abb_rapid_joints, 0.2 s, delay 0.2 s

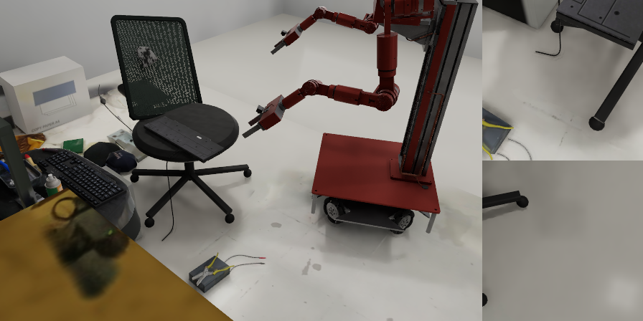R joints 112 -78 -85 -77 18 54 -9, 602 -399 684, 73 2 -68, 0 -100 -2, 94. L joints -80 -87 104 -99 17 43 -22, 552 408 636, 74 2 -67, 1 -100 -2, 94. Torso joints 600. Base. Head 0 50. Camera 206 1853 1497, 21 -80 -56, -97 -25 0
T_ROB_R: MoveAbsJ [111.7,-78.0,-85.0,-77.3,17.5,53.6,-9.1], vmax, fine, tool0;
T_ROB_R: g_MoveTo 94.0;
T_ROB_L: MoveAbsJ [-80.0,-87.3,104.4,-99.5,17.2,43.4,-22.3], vmax, fine, tool0;
T_ROB_L: g_MoveTo 94.0;
Set_torso [600.0];
Set_base [0.0,0.0,0.0];
Set_head [0.0,50.3];

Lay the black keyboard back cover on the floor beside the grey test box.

Set_base [16.6,-10.8,-2.2];
